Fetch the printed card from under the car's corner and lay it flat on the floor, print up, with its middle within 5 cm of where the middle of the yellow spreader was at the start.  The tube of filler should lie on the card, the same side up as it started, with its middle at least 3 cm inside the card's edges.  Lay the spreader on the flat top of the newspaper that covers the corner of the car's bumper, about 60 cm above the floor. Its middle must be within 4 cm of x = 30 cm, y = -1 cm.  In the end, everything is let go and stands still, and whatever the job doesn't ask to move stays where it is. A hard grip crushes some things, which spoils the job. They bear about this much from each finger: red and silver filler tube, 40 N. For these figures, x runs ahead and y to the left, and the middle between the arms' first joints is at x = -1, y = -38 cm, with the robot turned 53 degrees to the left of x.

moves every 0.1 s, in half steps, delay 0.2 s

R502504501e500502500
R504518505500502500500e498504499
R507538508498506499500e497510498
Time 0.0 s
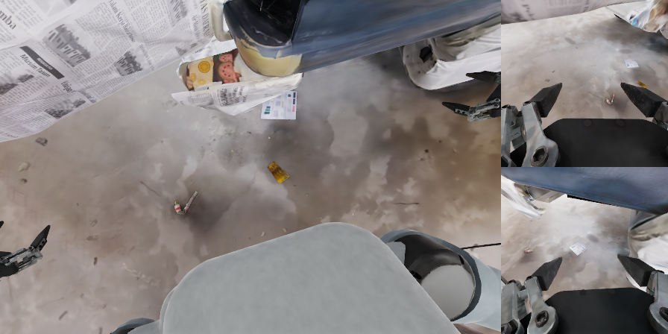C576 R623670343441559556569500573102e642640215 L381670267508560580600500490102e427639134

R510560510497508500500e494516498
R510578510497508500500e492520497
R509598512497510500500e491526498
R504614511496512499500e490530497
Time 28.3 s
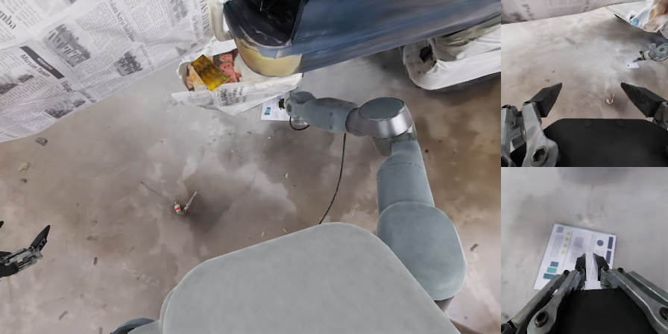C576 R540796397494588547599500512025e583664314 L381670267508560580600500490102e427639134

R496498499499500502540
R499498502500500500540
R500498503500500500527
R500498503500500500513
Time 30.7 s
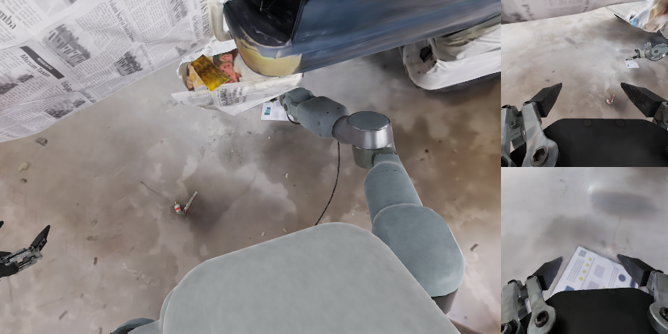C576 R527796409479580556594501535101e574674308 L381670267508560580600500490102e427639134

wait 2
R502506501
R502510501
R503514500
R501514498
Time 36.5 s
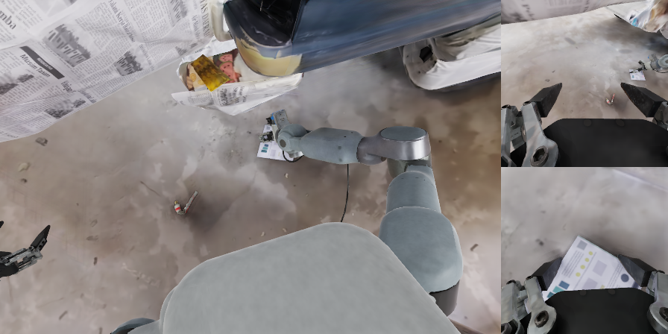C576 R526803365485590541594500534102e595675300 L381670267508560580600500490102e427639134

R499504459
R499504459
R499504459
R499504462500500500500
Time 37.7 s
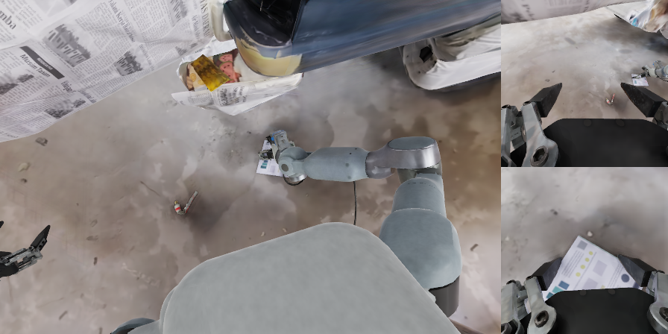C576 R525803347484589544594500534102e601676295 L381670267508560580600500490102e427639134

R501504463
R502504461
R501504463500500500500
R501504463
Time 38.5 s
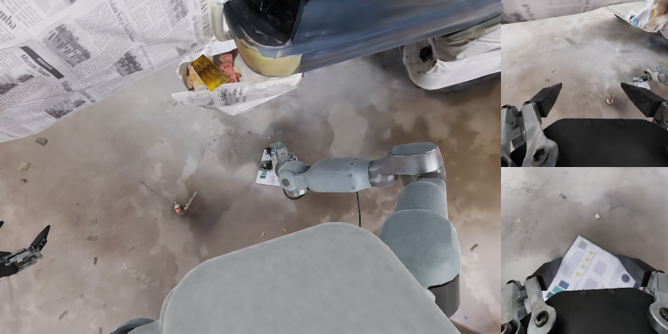C576 R524802337484588545594500534102e604677292 L381670267508560580600500490102e427639134

R523450503
R544416518
R561404529503502502500
R561408526
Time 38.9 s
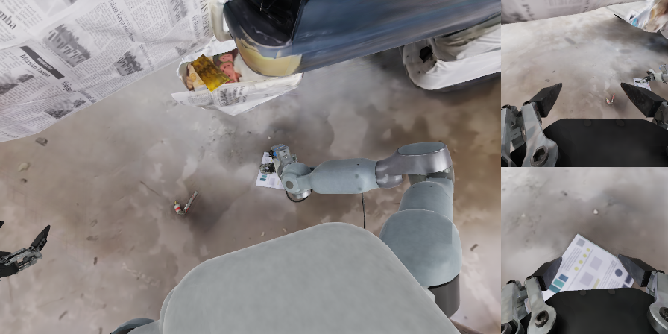C576 R530795336485589544594499534102e610671292 L381670267508560580600500490102e427639134

R570418521
R570418524503500502500
R572418525
R571418522
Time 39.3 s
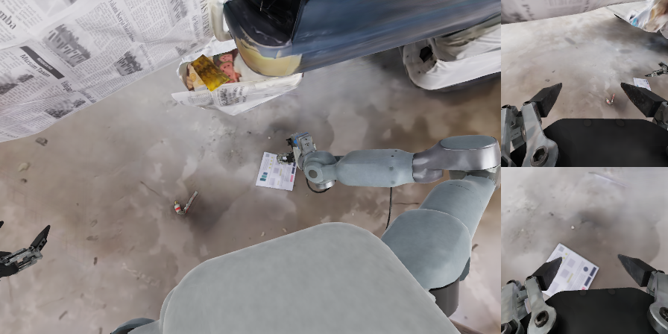C576 R545779341484588545594500534102e625656289 L381670267508560580600500490102e427639134

R572416525503500502500
R573416526
R576418523
R575418524
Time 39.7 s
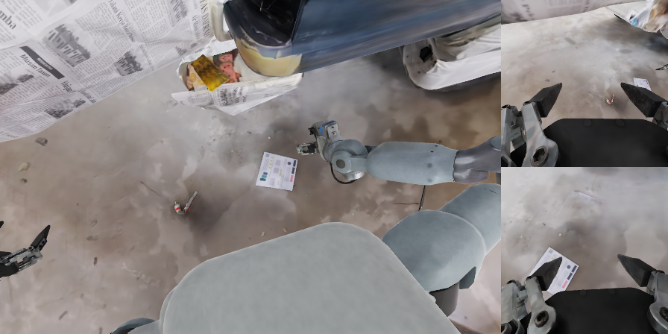C576 R561763345483587546594500534102e636641282 L381670267508560580600500490102e427639134

R542448517
R510478510
R491496498
R494496501
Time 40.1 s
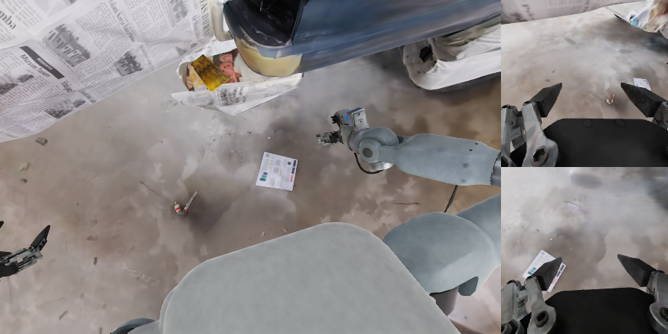C576 R571754348484587546594500534102e642630276 L381670267508560580600500490102e427639134

R496496502
R496496502
R497498500
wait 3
L499504502e500502500
L496514502501498498500e499508502
L491530506500496497500e498516506
L487548507499496494500e496522509
L486564512500496493500e494528511
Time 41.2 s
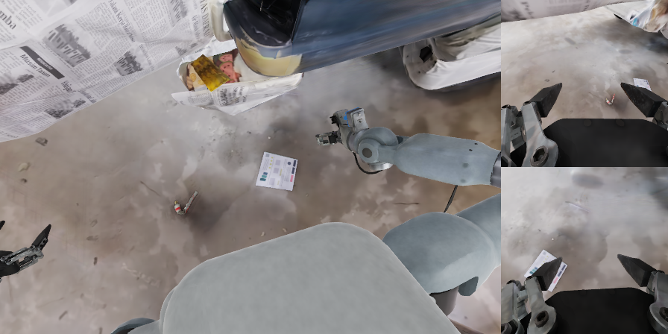C576 R570753348483587546594500534102e642630276 L381673268508560580600499491102e426641134

L488580516500494493500e493536515
L494594521499494492500e494540518
L504606528499496492500e490544523
L513620533496498492500e488548526
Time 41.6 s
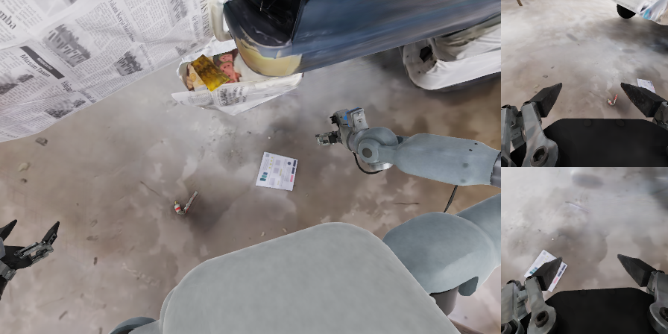C576 R570753348483587546594500534102e642630276 L378686270507559580600495495102e425646137

L526630535494500491500e487550530
L538634539494502491500e486552535
L553640543493504492500e486552537
L567642544492508494500e484550541
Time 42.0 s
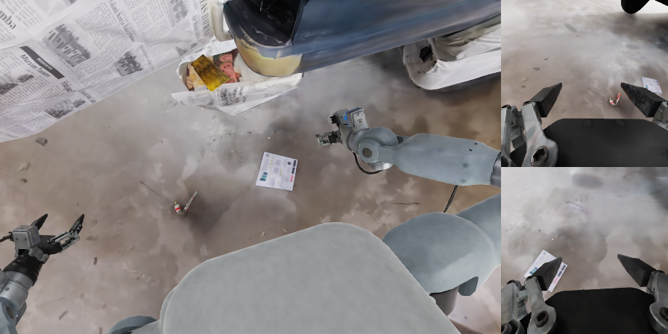C576 R570753348483587546594500534102e642630276 L381710276509561579599490496102e423655142

L582640545492510497500e482548544
L590636544491512498500e482546547
L602630541491516498500e482544549
L605620538493520502500e481542551
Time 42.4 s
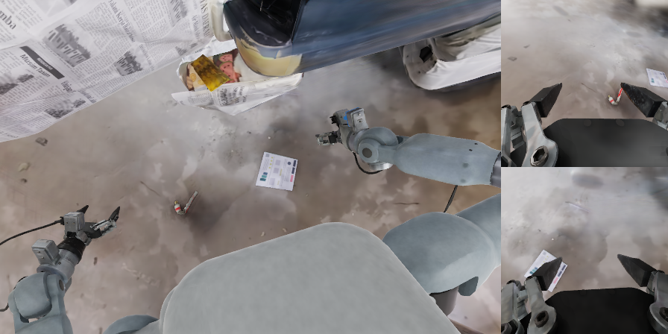C576 R570753348483587546594500534102e642630276 L394738285514565575599488492102e420665150

L608612530492522504500e481538551
L607604524494522505500e481534551
L603594521495522506500e482530549
L597584511494522508500e482524547
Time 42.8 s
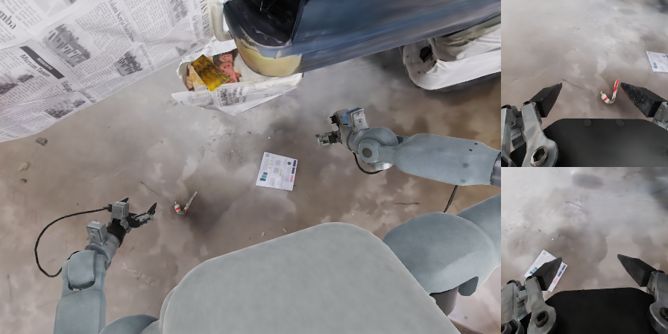C576 R570753348483587546594500534102e642630276 L415762292522569569597490479102e417673160

L588572507496522509500e482520544
L579562502498522509500e484516541
L567554498498520509500e486514537
L554546496500516507500e488512531
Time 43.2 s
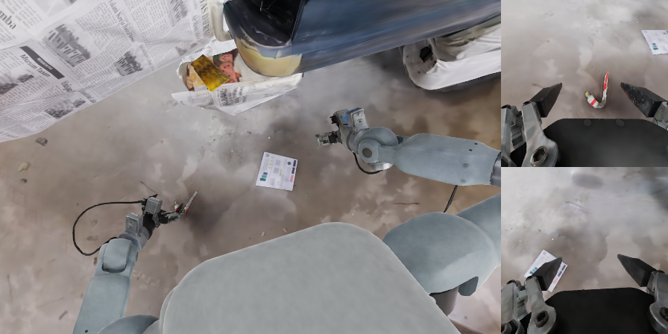C576 R570753348483587546594500534102e642630276 L435779295528573563593496463102e413679169

L542534497501514506500e491508526
L529526495498510506500e493506520
L515516497499506504500e496502512
L506506499e498500506
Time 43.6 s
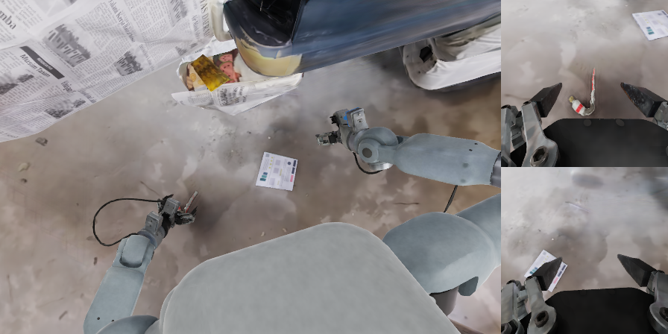C576 R570753348483587546594500534102e642630276 L444786294531574560589499455102e411680174

hold
hold
hold
hold
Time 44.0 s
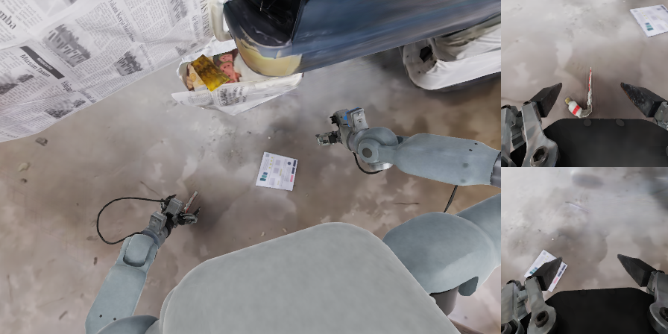C576 R570753348483587546594500534102e642630276 L445787294531574559588500453102e411681176

L496512495500502500494
L496524492500506500494
L495530486498506499488
L497520490498504499488
L501520496500502500488
L504524501500500500488
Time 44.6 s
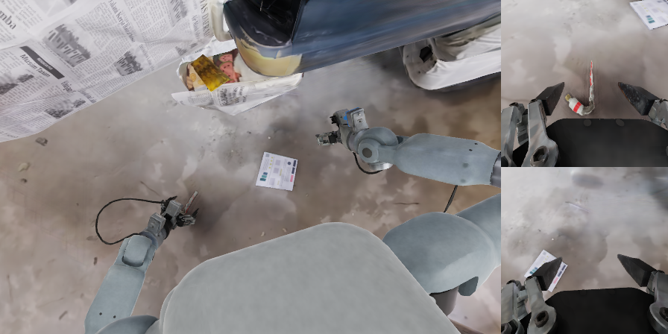C576 R570753348483587546594500534102e642630276 L444791292533574558587500450092e411681177

L506520499498500499488
L503520500500500500488
L502524501500500500488
L504520498498500499488
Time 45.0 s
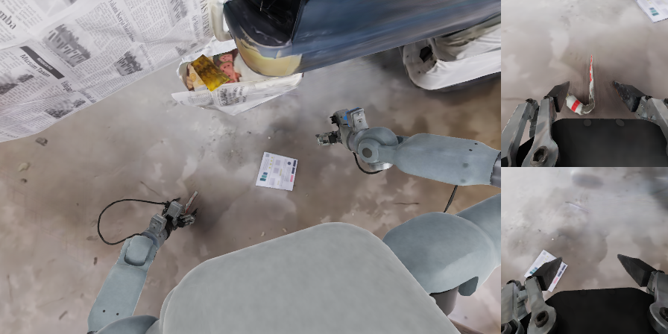C576 R570753348483587546594500534102e642630276 L444795292533575558587500450076e412683178

L503508500500500500488
L503500502501500498488
L504500501501500498488
L503500500500500500488
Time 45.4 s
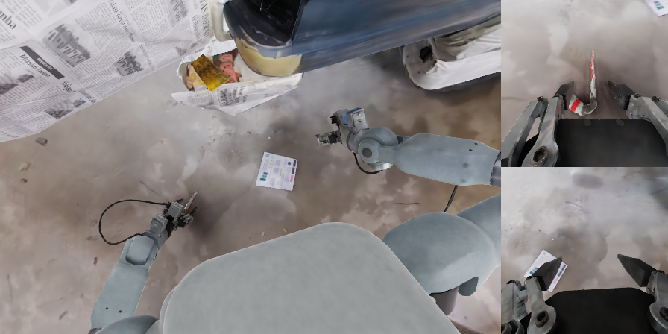C576 R570753348483587546594500534102e642630276 L444798292533575558586501450061e413684179

L504500501500500500488
L504500501500500500488
L503500500500500500488
L500500500500500500488
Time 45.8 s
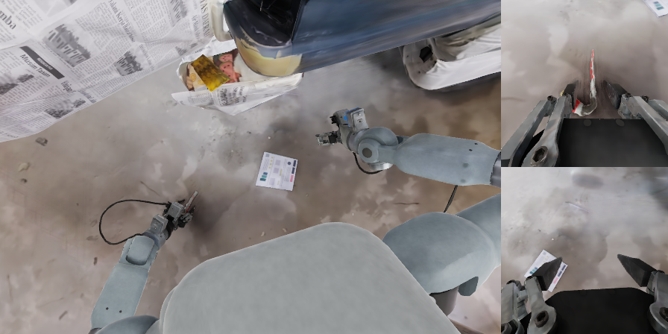C576 R570753348483587546594500534102e642630276 L444798292533575558586500450043e413684179

L500500500500500500488
L500500500500500500488
L500500500500500500488
L500500500500500500488
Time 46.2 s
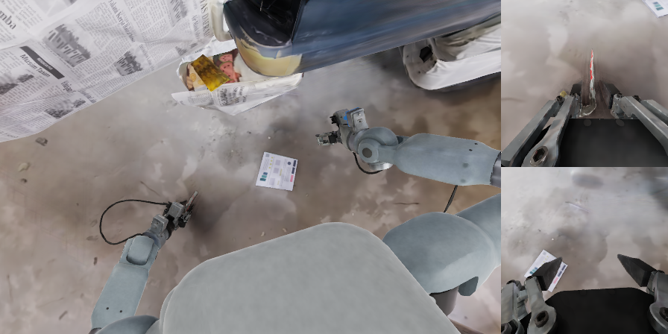C576 R570753348483587546594500534102e642630276 L444798292533575558586500450027e413684179

L500500500500500500488
L500500500500500500490
L500500500500500500492
L500500500500500500494
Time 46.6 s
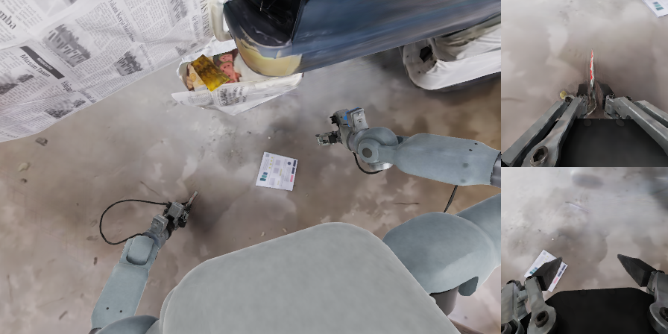C576 R570753348483587546594500534102e642630276 L444798292533575558586500450012e413684179

hold
hold
hold
hold
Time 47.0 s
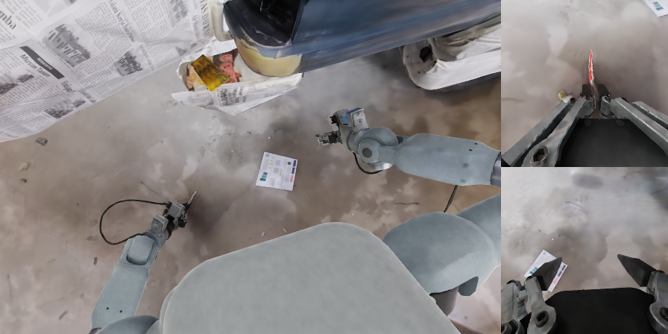C576 R570753348483587546594500534102e642630276 L444798292533575558586501450006e413684179

L500488500500500500506
L500476500
L498446503
L496424502
L499410504
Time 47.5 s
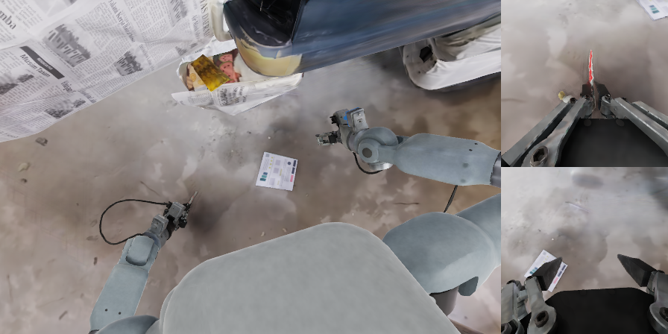C576 R570753348483587546594500534102e642630276 L445794292533575557587500450006e411682177

L502408504
L502442504
L502478504
hold
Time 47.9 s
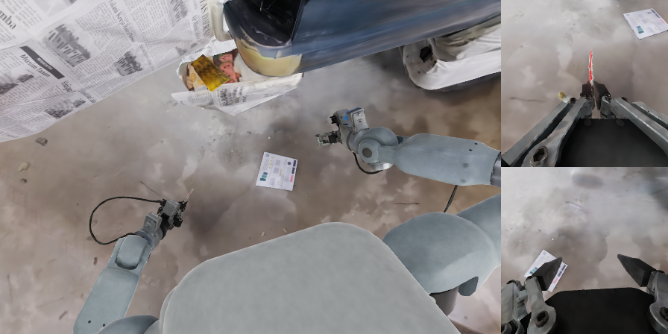C576 R570753348483587546594500534102e642630276 L444778292533575558586501450006e406676173

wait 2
L506500502e500502503
L524504511499498494500e504510511
L551508522500498490500e507522523
L578514532500500487500e512534537
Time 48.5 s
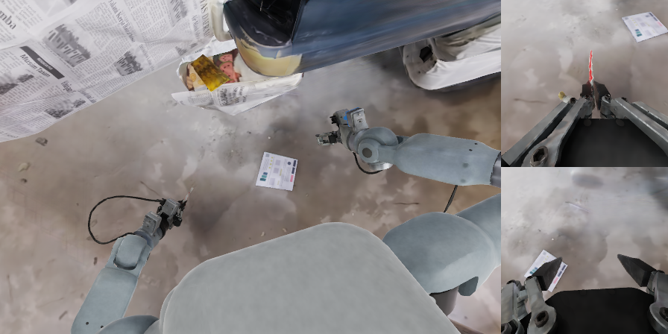C576 R570753348483587546594500534102e642630276 L445778292533575558587500450006e406675174

L604516539499500484500e515540549
L622514548501502483500e517546563
L641514550501506483500e519548577
L652510551499508484500e519546590
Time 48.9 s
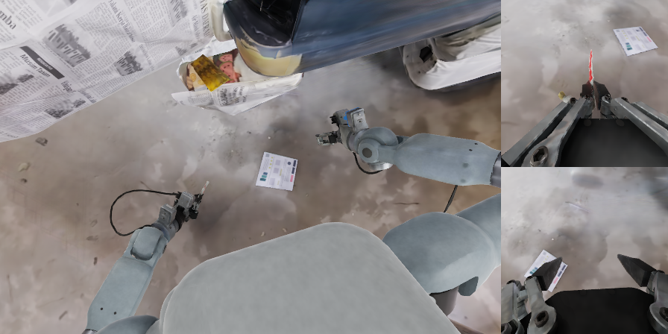C576 R570753348483587546594500534102e642630276 L462781299540571558587491451006e409682182

L661506550500512487500e521542601
L660502545500516490500e522536613
L655502538499520494500e522526620
L642504531500522500500e522516625
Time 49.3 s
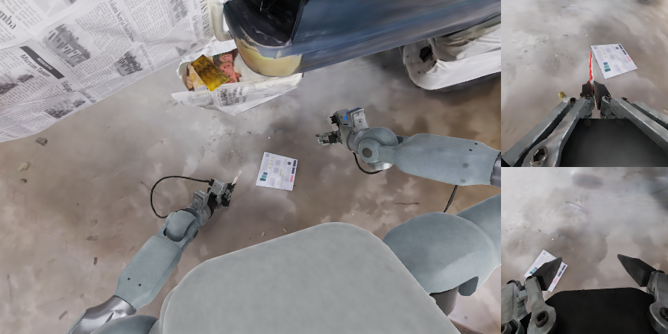C576 R570753348483587546594500534102e642630276 L497782310552566555582481445006e413691203

L625506525502522507500e522506625
L602510518503522512500e522494623
L579514515503524515500e520486619
L553518516505522516500e519478610
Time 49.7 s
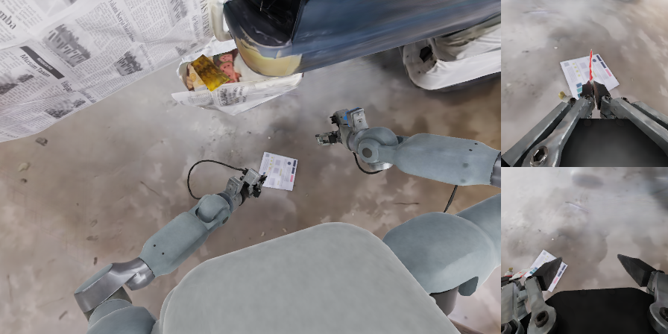C576 R570753348483587546594500534102e642630276 L521783315557567548575482436006e417693224

L531520519508518519500e517474596
L515520519508516519500e515472582
L507516518507514518500e514474567
L497512518505510514500e511478549
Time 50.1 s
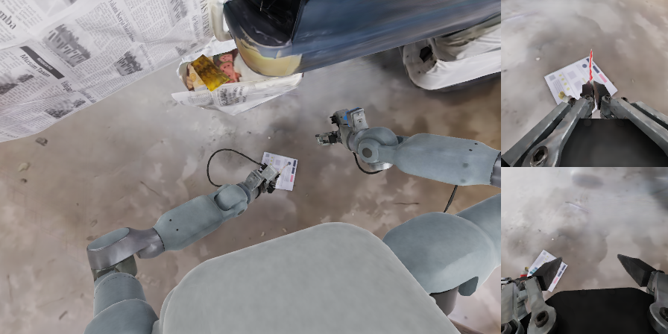C576 R570753348483587546594500534102e642630276 L532786318556571543566493426006e421690244

L497508510504506508500e505486529
L495504506e503494512
hold
hold
